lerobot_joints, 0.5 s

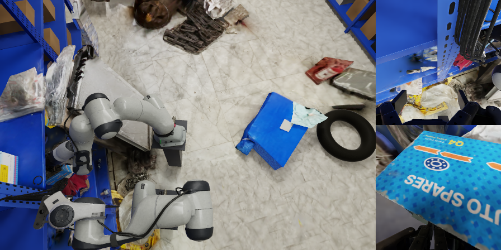R joints 35 34 -7 -122 13 209 146, 678 64 156, 75 26 -60, -58 69 -43, 5. L joints 4 -64 5 -162 1 124 7, 345 299 380, 45 -1 -89, 0 -100 2, 87. Camera -212 270 1443, 3 -39 -92, -100 -8 0
{"right_j1.pos": 35.3, "right_j2.pos": 34.0, "right_j3.pos": -6.9, "right_j4.pos": -122.3, "right_j5.pos": 12.5, "right_j6.pos": 209.4, "right_j7.pos": 145.8, "right_grip.pos": 6, "left_j1.pos": 4.5, "left_j2.pos": -63.7, "left_j3.pos": 5.3, "left_j4.pos": -162.3, "left_j5.pos": 0.8, "left_j6.pos": 124.3, "left_j7.pos": 7.2, "left_grip.pos": 100}

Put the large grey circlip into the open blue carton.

{"right_j1.pos": 35.2, "right_j2.pos": 33.7, "right_j3.pos": -6.9, "right_j4.pos": -122.5, "right_j5.pos": 12.4, "right_j6.pos": 209.6, "right_j7.pos": 145.8, "right_grip.pos": 1, "left_j1.pos": 4.5, "left_j2.pos": -63.7, "left_j3.pos": 5.3, "left_j4.pos": -162.3, "left_j5.pos": 0.8, "left_j6.pos": 124.3, "left_j7.pos": 7.2, "left_grip.pos": 100}
